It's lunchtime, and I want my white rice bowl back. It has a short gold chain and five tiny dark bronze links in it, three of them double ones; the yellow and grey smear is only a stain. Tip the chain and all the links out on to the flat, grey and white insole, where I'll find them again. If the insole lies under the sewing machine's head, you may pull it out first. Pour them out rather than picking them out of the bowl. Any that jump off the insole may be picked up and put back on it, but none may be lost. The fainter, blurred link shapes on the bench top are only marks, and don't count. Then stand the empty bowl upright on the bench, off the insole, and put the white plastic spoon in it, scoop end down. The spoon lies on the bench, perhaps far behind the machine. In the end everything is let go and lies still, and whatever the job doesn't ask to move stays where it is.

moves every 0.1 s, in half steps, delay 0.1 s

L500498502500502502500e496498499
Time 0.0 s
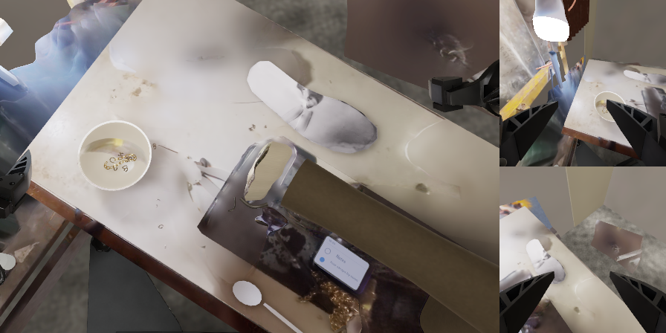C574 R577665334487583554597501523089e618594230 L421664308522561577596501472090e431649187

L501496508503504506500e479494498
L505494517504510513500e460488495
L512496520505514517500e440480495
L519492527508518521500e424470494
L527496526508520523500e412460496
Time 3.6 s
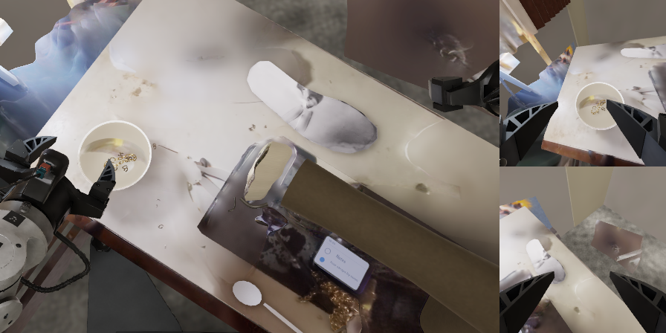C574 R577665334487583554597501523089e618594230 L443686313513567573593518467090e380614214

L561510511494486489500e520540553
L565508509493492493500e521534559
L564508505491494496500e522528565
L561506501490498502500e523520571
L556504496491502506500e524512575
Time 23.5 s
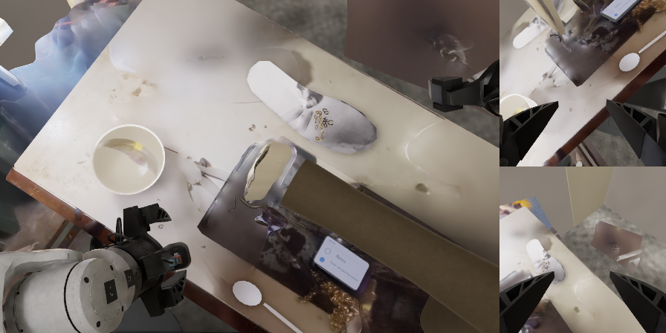C574 R577665334487583554597501523089e618594230 L477701277533590530520524405089e385606250

L529506460493536505500
L536506463492536503500
L540508464493536505500
L545506469495534505500
L549506469492534503500
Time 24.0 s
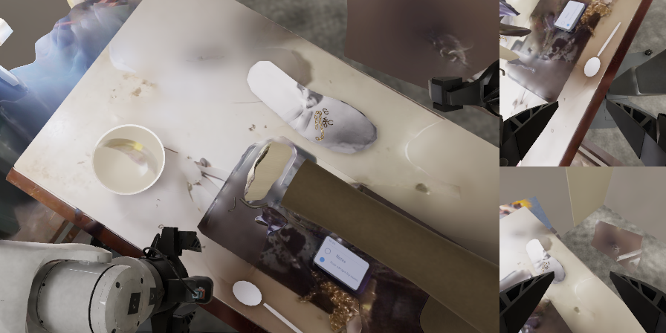C574 R577665334487583554597501523089e618594230 L486703266536593510488516402089e393604261

L552506472492532503500e568488571
L555504478495532505500e576486573
L556504482497530505500
L558504481494528503500
L560504481494528503500
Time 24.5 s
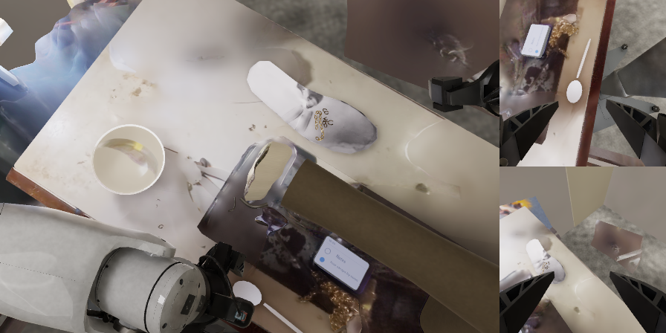C574 R577665334487583554597501523089e618594230 L499705258533594493461507408089e409603275

L558502485496526503500e586488545
L537500493498516502500e558484530
L528502497500514502500
L529504493498514502500
L531502492498514502500
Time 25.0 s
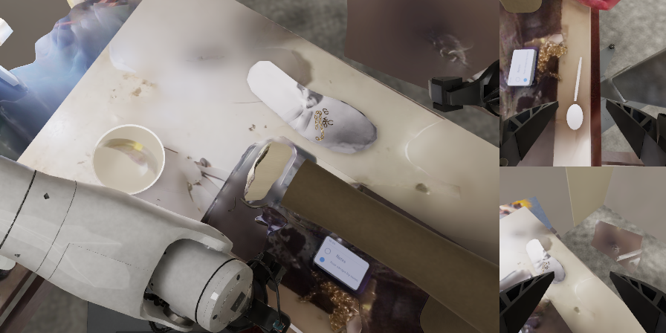C574 R577665334487583554597501523089e618594230 L509705254529594485446503416089e424602283

L528500497498510500500
L522500500500508500500
L516500501500506500500e530486511
L514498499500506500500e528486509
L509500504
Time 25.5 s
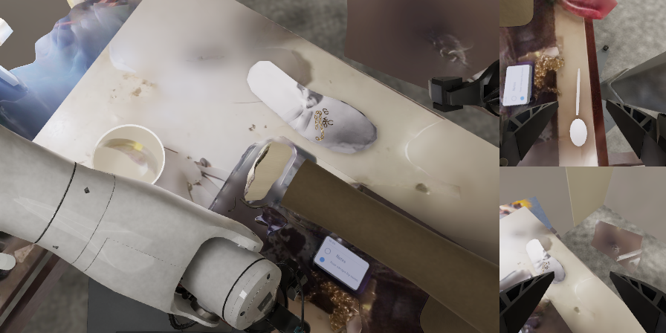C574 R577665334487583554597501523089e618594230 L515705252527594481440501420089e432601285

L511502502500504502500
L510502500
L512500500500504500500
L508500501
L505500503
